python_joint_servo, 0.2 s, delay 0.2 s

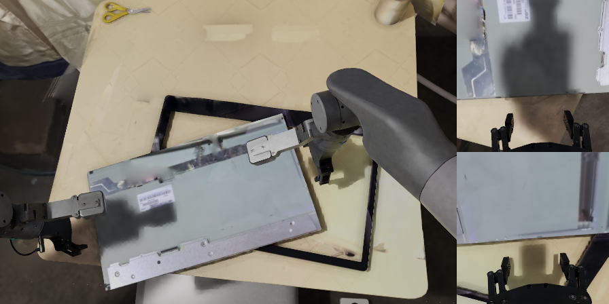R joints 63 56 -92 -90 0 16 62, 381 -259 58, -3 11 -99, 96 30 1, 70. L joints -53 71 96 -125 -33 56 -19, 228 230 59, 4 -12 -99, -95 -30 0, 70. Camera 152 -202 857, 29 14 -95, 4 -99 -13
right.servo_j([1.096, 0.983, -1.611, -1.574, 0.002, 0.272, 1.076])
right.gripper.move(0.070)
left.servo_j([-0.923, 1.241, 1.672, -2.178, -0.581, 0.972, -0.330])
left.gripper.move(0.070)

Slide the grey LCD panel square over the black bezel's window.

right.servo_j([1.068, 0.918, -1.649, -1.571, -0.057, 0.370, 1.042])
left.servo_j([-0.885, 1.106, 1.674, -2.109, -0.606, 1.084, -0.259])
